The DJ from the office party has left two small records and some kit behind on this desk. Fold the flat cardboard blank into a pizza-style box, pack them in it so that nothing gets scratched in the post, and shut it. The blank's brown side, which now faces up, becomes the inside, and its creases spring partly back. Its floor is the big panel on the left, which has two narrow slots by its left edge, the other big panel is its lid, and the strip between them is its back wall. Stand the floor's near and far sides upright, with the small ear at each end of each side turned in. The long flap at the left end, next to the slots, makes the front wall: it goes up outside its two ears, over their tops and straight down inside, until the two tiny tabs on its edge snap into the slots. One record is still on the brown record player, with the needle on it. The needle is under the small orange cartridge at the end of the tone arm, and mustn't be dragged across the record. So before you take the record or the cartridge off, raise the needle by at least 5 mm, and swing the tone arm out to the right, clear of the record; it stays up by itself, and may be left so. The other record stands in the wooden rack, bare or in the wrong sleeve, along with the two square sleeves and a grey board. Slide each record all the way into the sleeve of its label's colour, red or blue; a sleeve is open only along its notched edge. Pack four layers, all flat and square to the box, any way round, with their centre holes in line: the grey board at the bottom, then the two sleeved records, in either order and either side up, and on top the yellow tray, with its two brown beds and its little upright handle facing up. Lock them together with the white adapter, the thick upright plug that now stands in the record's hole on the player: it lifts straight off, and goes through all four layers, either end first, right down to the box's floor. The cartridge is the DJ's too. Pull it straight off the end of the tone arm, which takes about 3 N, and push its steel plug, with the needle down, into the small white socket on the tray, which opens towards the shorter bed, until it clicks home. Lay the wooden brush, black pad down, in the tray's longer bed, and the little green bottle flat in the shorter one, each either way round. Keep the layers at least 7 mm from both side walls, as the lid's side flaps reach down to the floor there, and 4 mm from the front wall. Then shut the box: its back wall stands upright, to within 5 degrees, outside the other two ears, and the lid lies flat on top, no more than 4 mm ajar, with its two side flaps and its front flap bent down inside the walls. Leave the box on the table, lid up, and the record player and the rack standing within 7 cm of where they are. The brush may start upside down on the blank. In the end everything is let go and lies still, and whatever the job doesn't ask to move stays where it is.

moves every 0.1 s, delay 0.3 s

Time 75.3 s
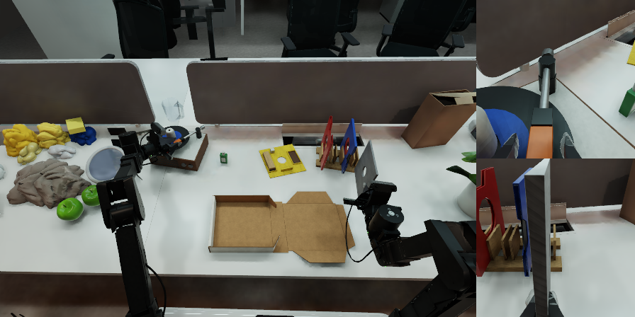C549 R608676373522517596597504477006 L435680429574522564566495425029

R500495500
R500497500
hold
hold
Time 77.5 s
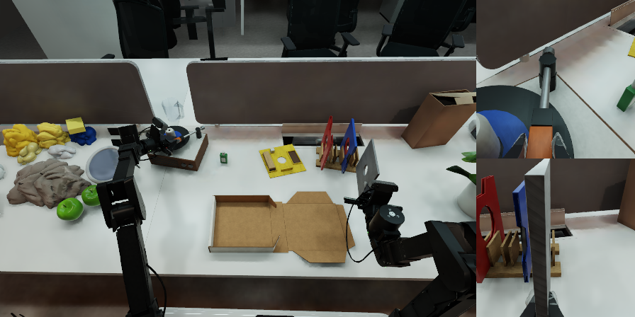C549 R608674373523514596597505476006 L434678429571533562567493426017

L500499500501500500504
hold
L500499500501500500490
hold
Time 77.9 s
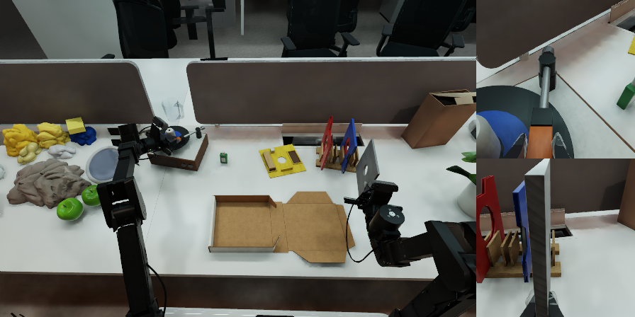C549 R608674373523514596597505476006 L434678429571534561567494426017

L500498500500500500504
L500497500
L501498500500500500490
L501498500
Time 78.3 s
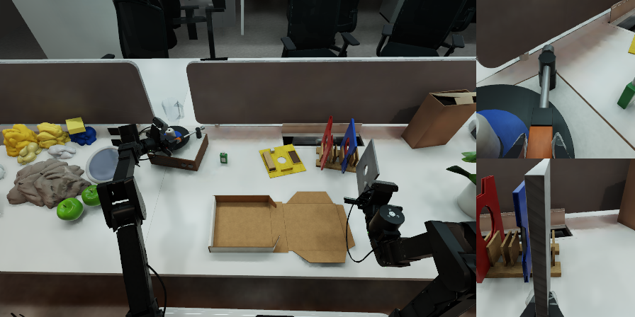C549 R608674373523514596597505476006 L434678429571534561567494426017

L500498500500500500504
hold
L500498500500500500490
L500498500501500500514
